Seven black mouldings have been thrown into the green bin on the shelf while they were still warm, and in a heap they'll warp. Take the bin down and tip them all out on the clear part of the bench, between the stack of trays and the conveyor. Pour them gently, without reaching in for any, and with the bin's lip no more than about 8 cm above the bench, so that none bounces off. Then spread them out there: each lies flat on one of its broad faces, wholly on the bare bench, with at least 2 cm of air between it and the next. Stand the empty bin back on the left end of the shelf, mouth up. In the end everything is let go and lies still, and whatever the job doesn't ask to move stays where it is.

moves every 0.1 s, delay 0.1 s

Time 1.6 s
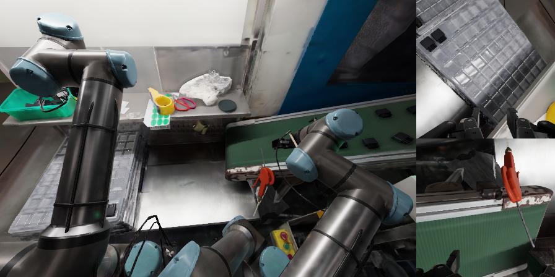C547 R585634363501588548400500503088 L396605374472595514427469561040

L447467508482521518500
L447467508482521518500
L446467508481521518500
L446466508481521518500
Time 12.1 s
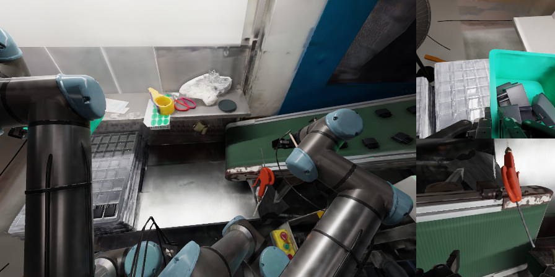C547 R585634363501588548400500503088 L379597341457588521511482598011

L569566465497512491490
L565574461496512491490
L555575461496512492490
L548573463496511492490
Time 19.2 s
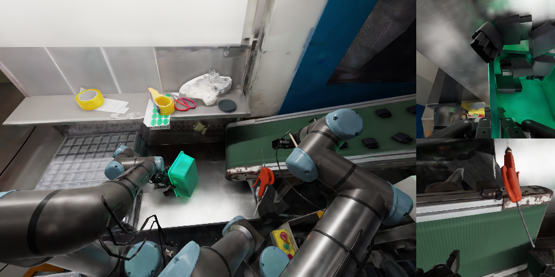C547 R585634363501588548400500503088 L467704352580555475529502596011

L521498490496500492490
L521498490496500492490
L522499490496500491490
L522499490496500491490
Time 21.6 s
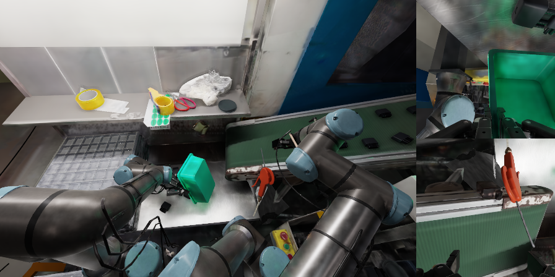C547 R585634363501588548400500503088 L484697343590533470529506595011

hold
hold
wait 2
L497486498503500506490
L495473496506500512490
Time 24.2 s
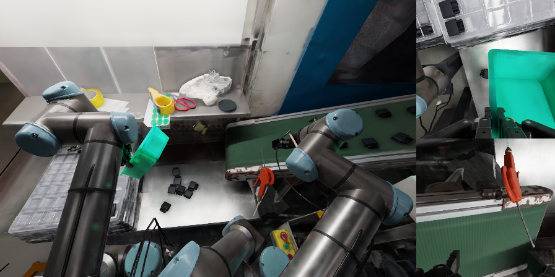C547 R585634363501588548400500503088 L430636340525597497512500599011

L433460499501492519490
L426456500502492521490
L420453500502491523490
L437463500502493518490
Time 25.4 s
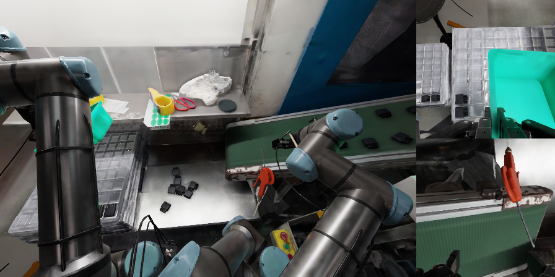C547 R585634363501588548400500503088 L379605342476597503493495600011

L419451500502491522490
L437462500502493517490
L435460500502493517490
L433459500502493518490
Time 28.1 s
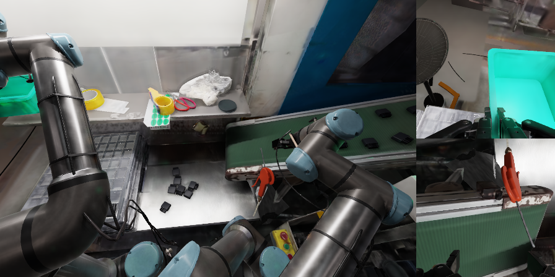C547 R585634363501588548400500503088 L325589366436577500480484597011

L486560580499500502490
L492543555
L495532539
L498520523
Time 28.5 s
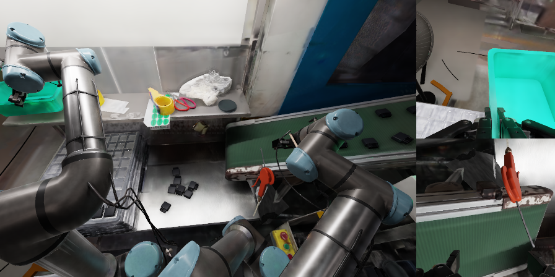C547 R585634363501588548400500503088 L322604387435576499480484597011

L499511512
L500506506
L500503503
L500502502
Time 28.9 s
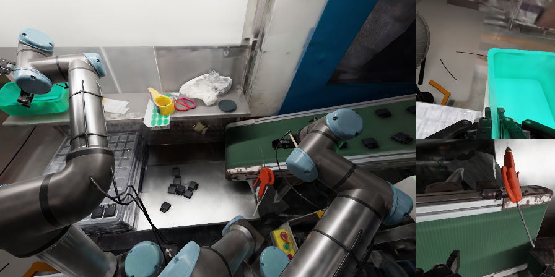C547 R585634363501588548400500503088 L321607390434575499480484597011

hold
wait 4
L500504500
L500508500
L500513501
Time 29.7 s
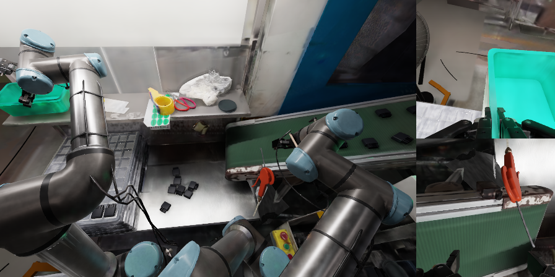C547 R585634363501588548400500503088 L321608391434576499480484597011

L500515501
L500516501
L500517502
L500514501
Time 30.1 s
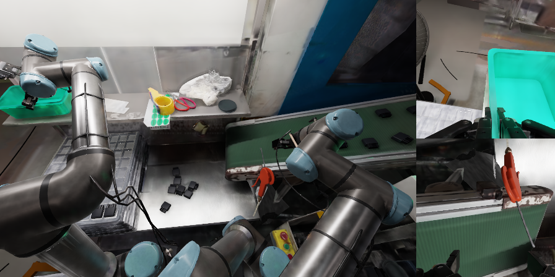C547 R585634363501588548400500503088 L321611391434576499480484597011

L500510501
L501506501501500500534
L501503500501500500534
L501501500500500500534
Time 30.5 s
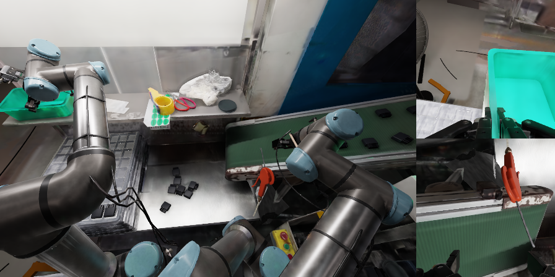C547 R585634363501588548400500503088 L321614391434575499480484597011

L501501500500500500534
L501499500500500500522
L502498500500500500507
L511487500
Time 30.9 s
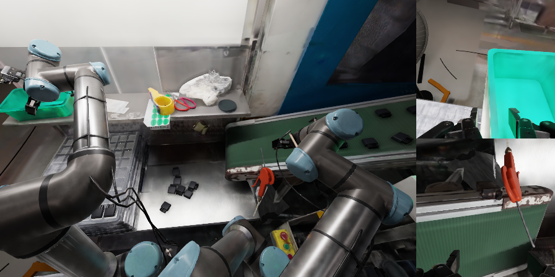C547 R585634363501588548400500503088 L321614392434575499480484597044

L521476500
L529464500
L535456498
L536449489500500500540
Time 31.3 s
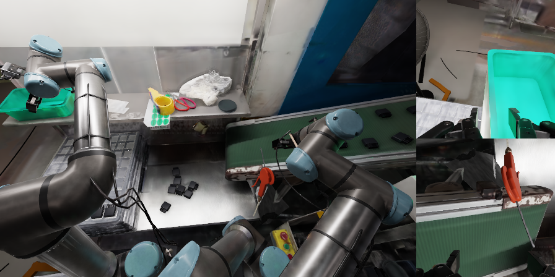C547 R585634363501588548400500503088 L326610392435576499480484597044

L536443479500500500540
L532441469500500500540
L529440462500500500540
L521455468500500500529
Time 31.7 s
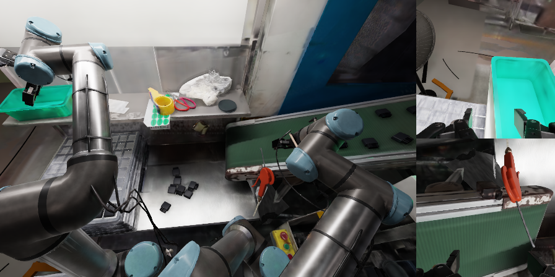C547 R585634363501588548400500503088 L334597387435576499480484597066

L513469477500500500514
L507482486
L503490493
L502495497
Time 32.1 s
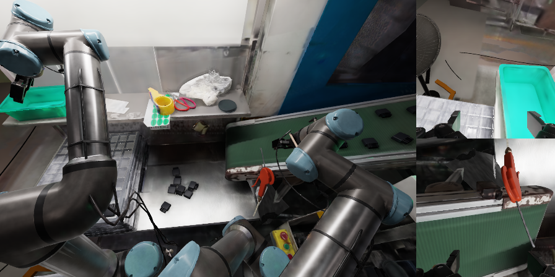C547 R585634363501588548400500503088 L338589381435576499480484597087

L501497498
L500498499
hold
hold
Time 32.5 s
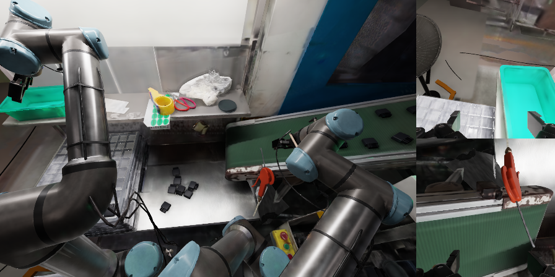C547 R585634363501588548400500503088 L338588380435576499480484597088

hold
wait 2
R486491498497503501500
R473483496494505503500
R456472493490509504500
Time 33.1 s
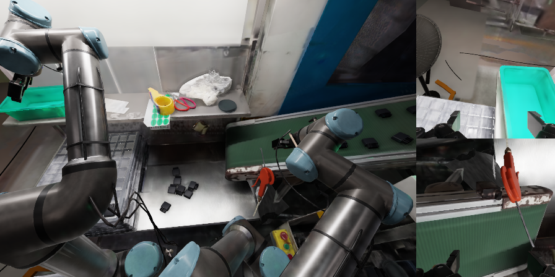C547 R583633363501588547400499505088 L338588380435576499480484597088

R444464491487511505500
R435458490485513506500
R431455489483514506500
R432456489484513506500
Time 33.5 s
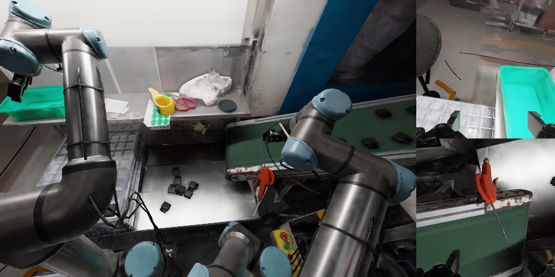C547 R572626362501592539401495513088 L338588380435576499480484597088

R436459490485513506500
R453470492489509504500
R469480494493506502500
R482489497496504501500
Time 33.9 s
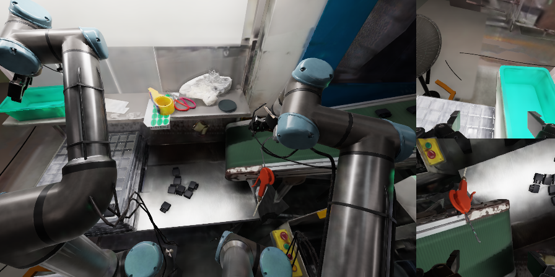C547 R555616360499596526403492524088 L338588380435576499480484597088

R491494498
R496497499
R498498500
hold
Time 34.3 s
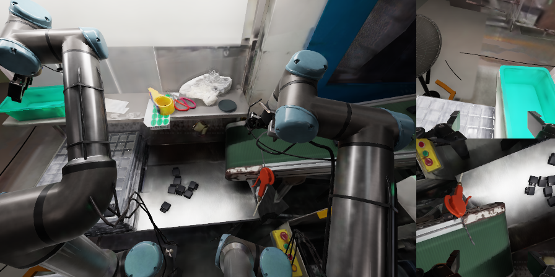C547 R553614359499597525404492526088 L338588380435576499480484597088

hold
hold
R498506505
R491521519498500501500
R478545539496500502500
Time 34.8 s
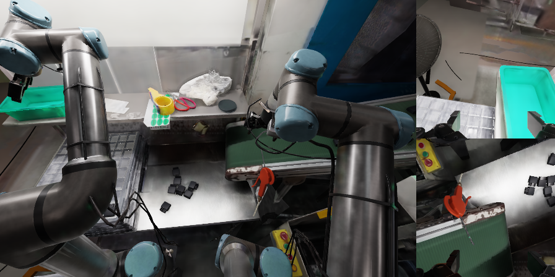C547 R553614360499597525404492527088 L338588380435576499480484597088

R458576558493501504500
R434609569491501504500
R442594556492501503500
R422617551491501503500
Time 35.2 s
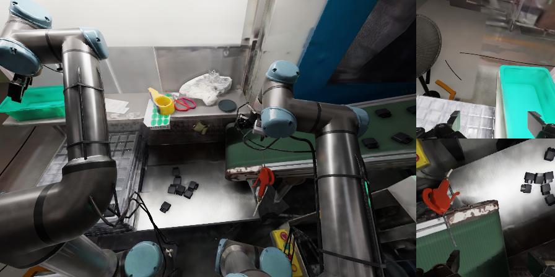C547 R545629372497598520404491527088 L338588380435576499480484597088

R439589533493501502500
R418614526492501501500
R436588516494501500500
R416615505492501499500
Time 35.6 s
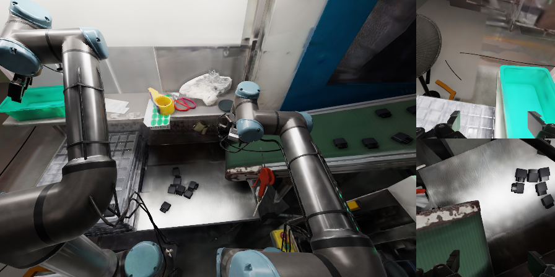C547 R526657384495599513405491529088 L338588380435576499480484597088

R435589500494501499500
R420613486493502499500
R439586486495501499500
R429604472494501498500
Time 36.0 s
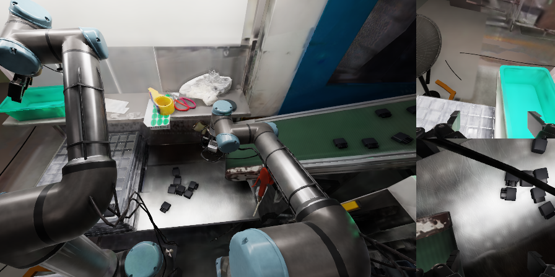C547 R508681384495600507405494531088 L338588380435576499480484597088

R428609460494501497500
R443588465495501497500
R448583460495501497500
R462564466496501498500
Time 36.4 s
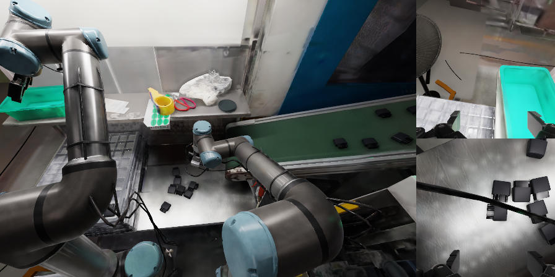C547 R492704376498600503405497532088 L338588380435576499480484597088

R474544475497501499500
R484528484
R492515491
R496508495
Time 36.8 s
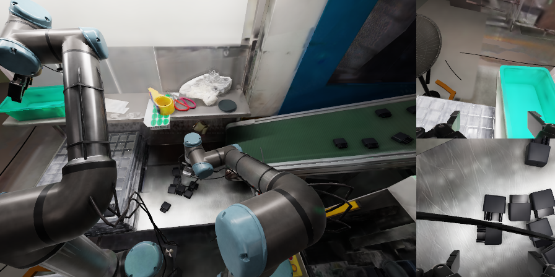C547 R486714371499600500405499532088 L338588380435576499480484597088

R499504497
R500502498
hold
hold
